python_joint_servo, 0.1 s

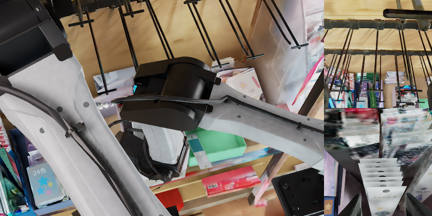R joints 56 171 71 39 37 46, 302 83 239, 71 -2 -70, 0 -100 3, 45. L joints 19 53 66 -47 15 10, 278 242 825, 84 2 -54, 2 -100 1, 98. Camera -146 162 1227, 46 -13 -88, -27 -96 0
right.servo_j([0.985, 2.986, 1.233, 0.677, 0.654, 0.808])
right.gripper.move(0.045)
left.servo_j([0.340, 0.916, 1.147, -0.826, 0.269, 0.173])
left.gripper.move(0.098)

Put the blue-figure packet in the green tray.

right.servo_j([0.990, 2.976, 1.231, 0.674, 0.655, 0.820])
right.gripper.move(0.046)
